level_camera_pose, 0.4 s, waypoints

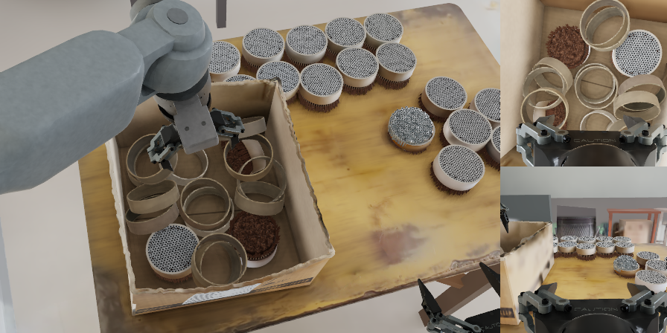R 335 707 254, -25 28 93, 96 -1 27, 101. L -37 710 437, 10 99 12, -93 13 -35, 101. Camera 870, 5 86 51, 100 -6 0
R584677314475528593596499527101 L491678359510599512407513465101

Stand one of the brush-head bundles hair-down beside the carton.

L511687340506600500400506504101
